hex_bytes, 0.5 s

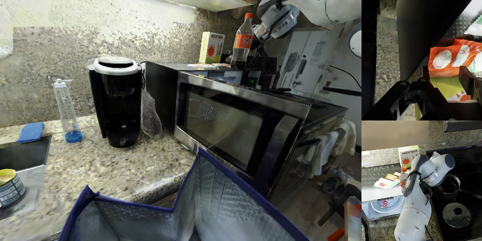R 285 52 946, -61 72 34, -59 -13 -79, 44. Camera 365, 3 43 90, 100 -7 0

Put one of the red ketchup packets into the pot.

8587F78538008008007EC
